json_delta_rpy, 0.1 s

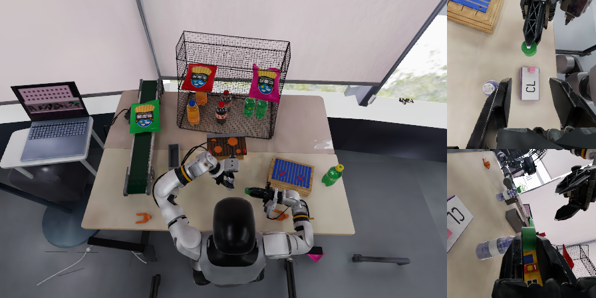R 236 -86 142, 23 97 -8, 37 -1 93, 13. L 255 -12 197, -16 -63 -76, -98 4 17, 41. Camera -146 44 1126, 51 -2 -86, -1 -100 2

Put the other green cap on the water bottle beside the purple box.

{"right": {"position": {"x": 1.9, "y": 4.7, "z": 2.0}, "rotation": {"roll": -0.2, "pitch": -1.5, "yaw": 1.5}, "grip": 0.00}, "left": {"grip": 0.51}}
